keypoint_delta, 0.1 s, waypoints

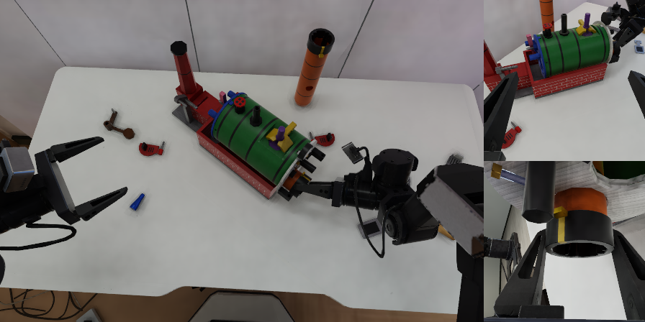R 134 646 215, -94 26 24, 34 85 40, 54. L -213 454 182, 84 14 52, 52 0 -85, 97. Camera 729, 0 92 39, 100 0 0

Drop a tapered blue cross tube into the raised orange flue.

R495500506513535515486465483 L500501500502497496497500503
